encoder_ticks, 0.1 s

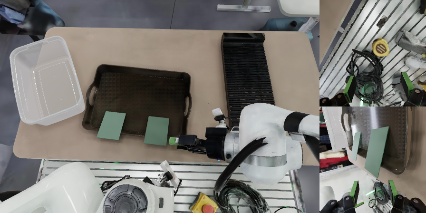R joints 78 -16 -36 -159 121 149 -62, 288 -30 71, 15 86 -50, -9 -49 -87, 57. L joints -44 -28 -29 -160 -17 133 -12, 119 76 59, 0 1 -100, -70 -71 -1, 84. Camera 150 18 759, 37 1 -93, 3 -100 0
2939,1870,1636,238,3428,3745,1338,57,1551,1730,1721,228,1858,3560,1913,84

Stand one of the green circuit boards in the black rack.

2966,1961,1650,289,3493,3711,1326,57,1550,1788,1708,205,1860,3646,1936,84
